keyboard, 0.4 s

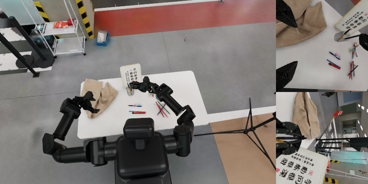R -95 1255 764, -86 32 39, 43 6 90, 9. L -364 1269 566, 51 82 28, 47 0 -88, 95. Camera 1437, -2 88 48, 100 2 0

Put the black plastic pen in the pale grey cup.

R> a2 f39 w2 k3 l2 x5
